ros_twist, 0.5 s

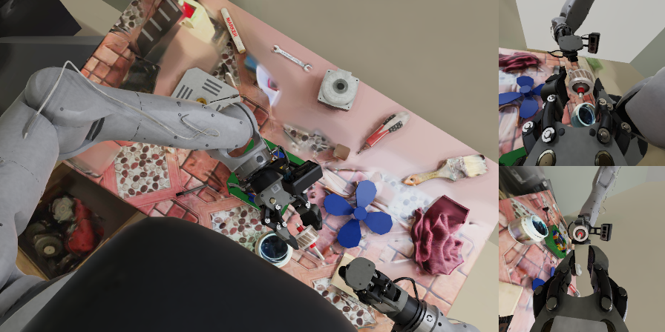R 250 -172 165, 2 99 12, 31 -12 94, 23. L 261 -73 167, -35 -94 -7, -89 30 33, 45. Camera 198 8 1078, 13 8 -99, 54 -84 0

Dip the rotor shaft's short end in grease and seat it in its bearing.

right_twist: {linear: {x: 0.001, y: 0.029, z: 0.003}, angular: {x: 0.00, y: 0.00, z: -0.01}}
right_gripper: {position: 0.024}
left_twist: {linear: {x: 0.004, y: -0.004, z: 0.004}, angular: {x: -0.12, y: 0.06, z: 0.01}}
left_gripper: {position: 0.000}
